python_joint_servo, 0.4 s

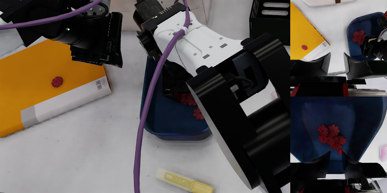R joints 36 121 93 -51 6 32, 339 -57 35, 20 2 -98, 6 -100 -1, 41. L joints -30 108 95 -52 -7 -19, 373 98 138, 42 -11 -90, -18 -98 4, 46. Camera 4 -194 689, 43 31 -85, 14 -95 -27
right.servo_j([0.633, 2.119, 1.632, -0.887, 0.096, 0.555])
right.gripper.move(0.041)
left.servo_j([-0.526, 1.881, 1.651, -0.901, -0.117, -0.328])
left.gripper.move(0.046)

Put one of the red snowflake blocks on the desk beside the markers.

right.servo_j([0.616, 2.152, 1.636, -0.858, 0.114, 0.620])
